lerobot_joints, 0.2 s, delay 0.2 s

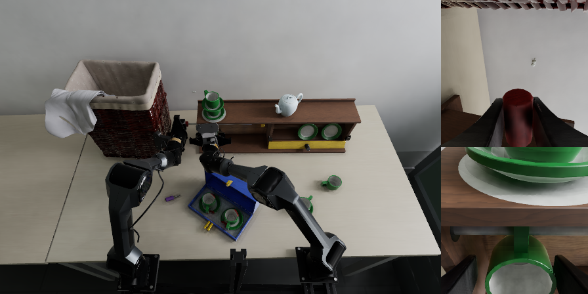R joints 49 141 -102 92 -45 -67, 505 45 119, 91 -3 -40, -4 -100 -1, 64. L joints -21 119 -62 -23 -34 -77, 526 162 150, 95 -9 -31, 31 -2 95, 23. Camera -158 4 998, 55 0 -83, -3 -100 -3
{"right_j1.pos": 49.1, "right_j2.pos": 140.6, "right_j3.pos": -102.5, "right_j4.pos": 92.0, "right_j5.pos": -45.2, "right_j6.pos": -67.5, "right_grip.pos": 64, "left_j1.pos": -20.5, "left_j2.pos": 118.5, "left_j3.pos": -62.1, "left_j4.pos": -23.0, "left_j5.pos": -33.9, "left_j6.pos": -76.7, "left_grip.pos": 23}

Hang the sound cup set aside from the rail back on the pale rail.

{"right_j1.pos": 52.3, "right_j2.pos": 131.3, "right_j3.pos": -90.0, "right_j4.pos": 91.7, "right_j5.pos": -46.4, "right_j6.pos": -64.2, "right_grip.pos": 65, "left_j1.pos": -19.8, "left_j2.pos": 118.4, "left_j3.pos": -61.4, "left_j4.pos": -24.5, "left_j5.pos": -35.1, "left_j6.pos": -75.5, "left_grip.pos": 12}
